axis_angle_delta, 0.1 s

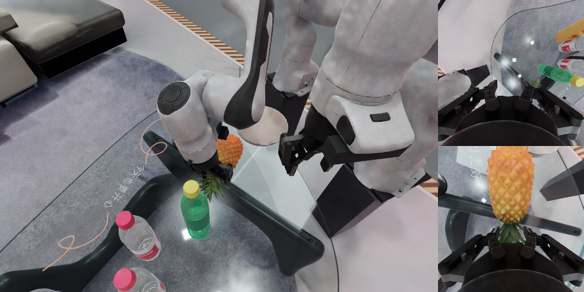R 494 85 52, -21 5 -98, -68 71 19, 58. L 377 263 295, 0 -1 -100, 96 -27 0, 58. Camera 624 417 666, -24 -56 -79, -92 40 0

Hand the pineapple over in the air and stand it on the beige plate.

right position: 0.2 0.0 -1.0; rotation: 0.15 -0.89 -0.43 1.5; gripper: 5.8
left rotation: -0.26 0.73 0.63 0.1; gripper: 5.8
